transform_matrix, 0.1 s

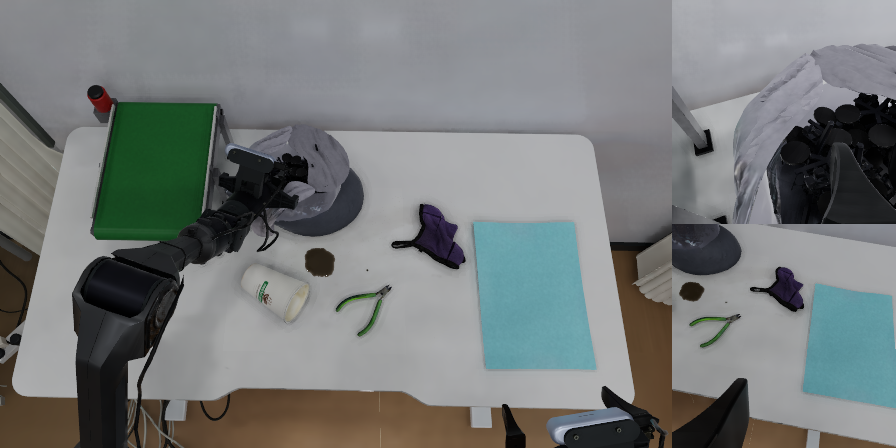R 90 -286 355, 75 9 -66, 16 -99 5, 125. L 518 117 176, 76 -28 -59, -34 -94 1, 27. Camera 43 -4 1116, 37 0 -93, 0 -100 -1
right matrix: 0.646 0.163 0.746 0.090 0.145 -0.985 0.090 -0.286 0.750 0.050 -0.660 0.355; gripper: 0.125
left matrix: 0.561 -0.337 0.757 0.518 -0.188 -0.942 -0.280 0.117 0.806 0.014 -0.591 0.176; gripper: 0.027

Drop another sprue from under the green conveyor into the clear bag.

right matrix: 0.646 0.163 0.746 0.090 0.145 -0.985 0.090 -0.286 0.749 0.050 -0.660 0.355
left matrix: 0.565 -0.342 0.751 0.518 -0.192 -0.940 -0.284 0.115 0.802 0.016 -0.597 0.199; gripper: 0.028
